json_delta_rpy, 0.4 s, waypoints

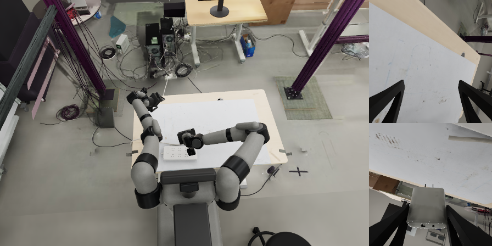R 397 -28 159, 66 -16 -73, -7 96 -27, 47. L 623 144 166, 42 -54 -73, 31 -67 68, 73. Camera -198 16 1300, 50 -2 -86, -5 -100 -1

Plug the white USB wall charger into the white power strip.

{"right": {"position": {"x": -66.2, "y": 18.9, "z": -22.4}, "rotation": {"roll": 13.7, "pitch": 18.6, "yaw": -7.1}, "grip": 0.02}, "left": {"position": {"x": 0.9, "y": 1.6, "z": 2.6}, "rotation": {"roll": -0.1, "pitch": -0.2, "yaw": 0.1}, "grip": 0.82}}
